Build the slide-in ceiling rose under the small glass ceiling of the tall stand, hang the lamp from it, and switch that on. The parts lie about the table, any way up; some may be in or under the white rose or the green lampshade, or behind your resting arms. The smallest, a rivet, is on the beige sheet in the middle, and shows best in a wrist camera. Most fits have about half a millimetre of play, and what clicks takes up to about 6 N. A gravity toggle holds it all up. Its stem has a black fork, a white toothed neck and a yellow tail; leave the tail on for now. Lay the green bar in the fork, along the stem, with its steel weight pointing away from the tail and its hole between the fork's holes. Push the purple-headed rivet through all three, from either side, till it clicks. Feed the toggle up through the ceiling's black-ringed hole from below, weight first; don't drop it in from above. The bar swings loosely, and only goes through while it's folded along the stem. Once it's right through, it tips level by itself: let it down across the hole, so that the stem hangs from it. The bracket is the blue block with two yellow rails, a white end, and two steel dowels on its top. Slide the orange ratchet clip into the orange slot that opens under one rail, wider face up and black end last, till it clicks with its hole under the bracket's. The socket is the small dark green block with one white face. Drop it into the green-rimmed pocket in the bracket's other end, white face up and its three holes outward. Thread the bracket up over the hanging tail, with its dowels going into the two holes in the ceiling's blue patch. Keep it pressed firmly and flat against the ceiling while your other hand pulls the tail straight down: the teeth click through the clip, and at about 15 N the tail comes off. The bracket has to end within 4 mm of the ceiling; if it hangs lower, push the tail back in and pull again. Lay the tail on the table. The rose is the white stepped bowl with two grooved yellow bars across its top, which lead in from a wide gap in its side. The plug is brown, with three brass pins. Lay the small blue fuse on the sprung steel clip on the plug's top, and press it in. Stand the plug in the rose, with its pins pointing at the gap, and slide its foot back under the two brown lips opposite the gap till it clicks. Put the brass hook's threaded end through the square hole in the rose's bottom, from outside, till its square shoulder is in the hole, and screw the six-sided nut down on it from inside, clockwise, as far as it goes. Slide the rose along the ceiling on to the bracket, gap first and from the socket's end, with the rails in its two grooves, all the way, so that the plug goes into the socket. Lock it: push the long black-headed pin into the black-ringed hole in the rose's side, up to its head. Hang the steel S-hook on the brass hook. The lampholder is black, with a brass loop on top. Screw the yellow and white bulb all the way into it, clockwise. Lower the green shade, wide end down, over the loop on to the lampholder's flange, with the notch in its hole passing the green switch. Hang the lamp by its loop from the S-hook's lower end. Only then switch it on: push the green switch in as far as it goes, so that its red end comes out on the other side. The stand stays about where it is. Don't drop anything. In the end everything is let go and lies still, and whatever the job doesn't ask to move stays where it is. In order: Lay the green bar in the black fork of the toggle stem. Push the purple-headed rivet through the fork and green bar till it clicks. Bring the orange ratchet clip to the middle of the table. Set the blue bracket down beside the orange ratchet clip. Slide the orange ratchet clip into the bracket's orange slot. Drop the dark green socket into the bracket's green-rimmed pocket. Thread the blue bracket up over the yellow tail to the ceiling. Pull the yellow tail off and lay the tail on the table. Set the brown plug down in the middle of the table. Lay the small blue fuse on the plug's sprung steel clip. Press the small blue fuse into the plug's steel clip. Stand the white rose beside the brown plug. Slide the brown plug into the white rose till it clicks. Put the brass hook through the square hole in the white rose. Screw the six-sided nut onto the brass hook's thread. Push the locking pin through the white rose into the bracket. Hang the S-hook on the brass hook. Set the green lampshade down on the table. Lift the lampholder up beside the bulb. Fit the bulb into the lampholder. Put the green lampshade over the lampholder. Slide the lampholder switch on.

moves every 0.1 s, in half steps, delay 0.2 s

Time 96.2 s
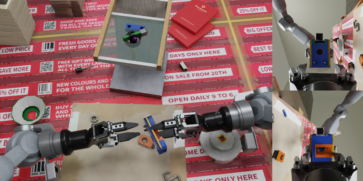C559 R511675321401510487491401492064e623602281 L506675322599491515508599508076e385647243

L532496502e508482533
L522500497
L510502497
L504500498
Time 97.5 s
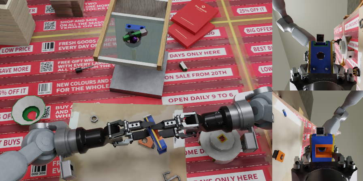C559 R511675321401510487491401492063e623602281 L513674322599490514509599508070e387647248

hold
L502502500500500502485
L502502500500500502485
L502502498500500500485
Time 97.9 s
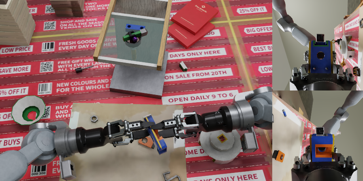C559 R511675321401509487492401492063e623602281 L513674322599490514509599508064e387645249

hold
hold
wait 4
R500500498500500500514
R500500498500500500511
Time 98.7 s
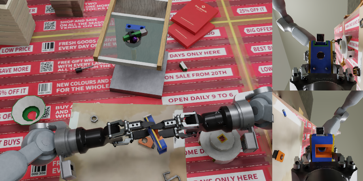C559 R511675321401510487491401492063e623602281 L513674322599490514509599508064e387646249

R502500500500500502509
R504500504e489488509 L496496502
R524502508e494484504 L496496502
R543500511 L498496502
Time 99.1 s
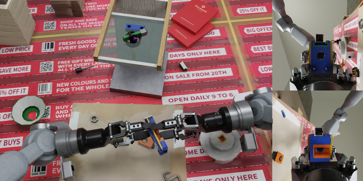C559 R510674320401508486493401492074e623602281 L514675322599490513509599508064e387646249

R555500514 L498498504
R555500514 L496498504
R535502510 L496498504
R515504509e500492500 L496498504
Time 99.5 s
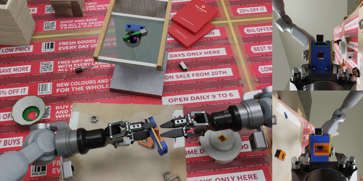C559 R518673321401508486493401492074e623600280 L514674322599490513509599508064e387646249

R506504502e496492502 L498498504
R506504504 L498498504
R506502504 L498498504
R506502504 L498498502
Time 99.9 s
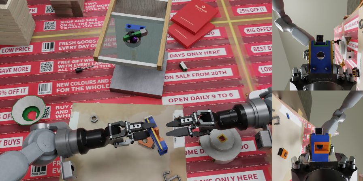C559 R520674321401508486493401492074e623599279 L513674322599490513509599508064e387646249

R506502504 L498496502
R504504504
R504504504
R504502502
R504504502
R504504502
R504502502
R504502502
R504504502
R504504502
R504502502
R504504502
R504504500
R502514502485510487462 L496500500
R502528502469520476462 L490500499
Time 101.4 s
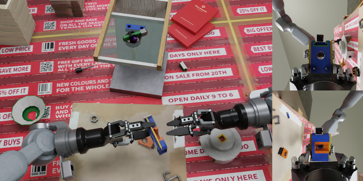C559 R520673322401508487493401492074e624598278 L513674322599490514509599508064e387645249

R500526496458528473471 L486502499
R501530492452534473490e495434482 L484502499e492476503
R499526486449534477500e483428489 L482504499e492472507
R499528484449534477500 L482506499
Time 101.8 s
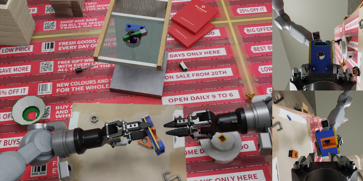C559 R520679324403523500478404518037e625592275 L511673322599490513509599508064e386645248

R501526486449536483500 L482510499
R501526484449538487500 L482506499
R503528484446540491500e486466493 L480506499
R503526484446540493500e499480488 L480506499e494476504
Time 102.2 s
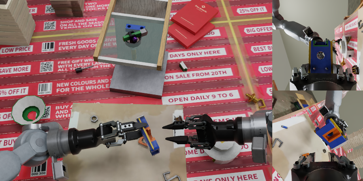C559 R521685323410541517478425563036e620578275 L508673322599489513509599508064e385640249

R501526486446542497500 L480506499e493472508
R499528486446542497500 L480508499
R501534488446542497500e504498494 L478508499
R501534490446542495500e513508491 L478506499
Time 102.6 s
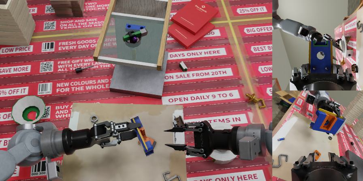C559 R521691322419552526501457590036e617573274 L504673321599489513510599508064e384637249

R496534496450544495500 L480506501
R494538496454544493500 L480508499e496476506
R496536496466534494500 L484506499e495474508
R496530496476524494500 L486508499
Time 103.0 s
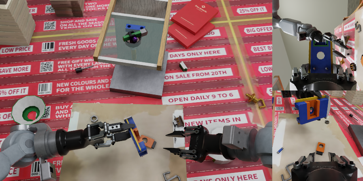C559 R522698322431566530532491594036e616573275 L500673321599489513510599509064e383636248

R498518498486512497500 L492508499
R496506496e506508500 L496506500
Re508506497 L500506500
L500506500
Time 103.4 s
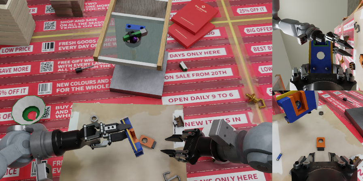C559 R521702321435571529541501591036e614573278 L498673321599490514509599508064e382633248

L500506500
L500506500
L500504500
hold
hold
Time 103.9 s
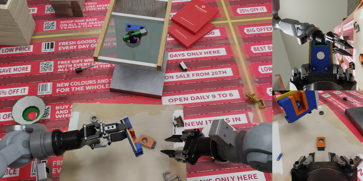C559 R521702321435571529541501591036e614574278 L498674321599490514509599508064e382633249

hold
R486510505500502496500
R469520510
R465522510
R477524511
R485518509
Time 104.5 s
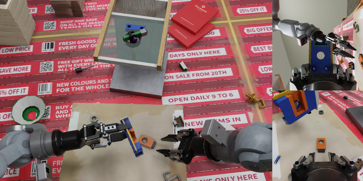C559 R518705322437572529542500591036e612575281 L498674321599490514509599508064e382633249

R490512505
R494504502
hold
hold
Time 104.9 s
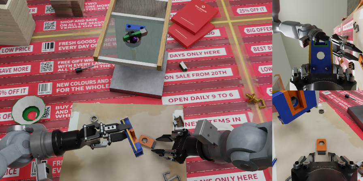C559 R515708324437572529542500591036e609578285 L498674321599490514509599508064e382633249

hold
R500502500500500498472
R500502500500500498472
R500502498498500498480
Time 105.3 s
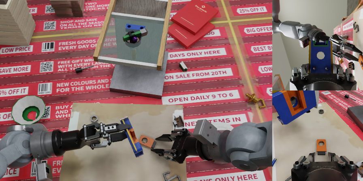C559 R515708324437572529542500591032e608578285 L498674321599490514509599508064e382633249

R500502498498500500488
R502502498500500500488
R502502498500500500488
hold
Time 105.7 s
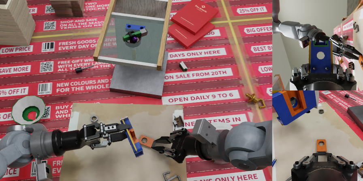C559 R514708324437572529542500591021e608578285 L498674321599490514509599508064e382633249

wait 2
R502480498
R502458498
R492460499500486498490 L494508496489502519490
R486480495500474496490 L488516493475506538490
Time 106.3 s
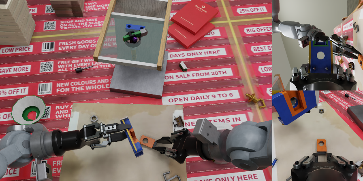C559 R515706324438573529542500591021e608577284 L498674321599490514509599508064e382632248

R488494505502472494490e486494507 L485506491473504538490e482420493
R488498507502474494490e487500511 L491512485476504537490e490424503
R486500505500472496490 L487526479471502542490
R484502501500468496490 L485526481471500546490
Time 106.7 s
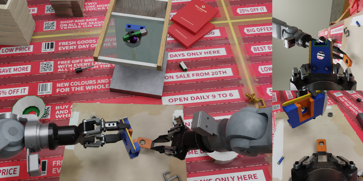C559 R513703322436575517526500597021e607573284 L496677320598517511484598492064e380621248

R484502505500466498490 L485528479471500548490
R484502503500464498490 L487534477469498550490
R484502507502464500490 L483538477471496550490
R482502505502464502490e478524525 L483540477473494550490
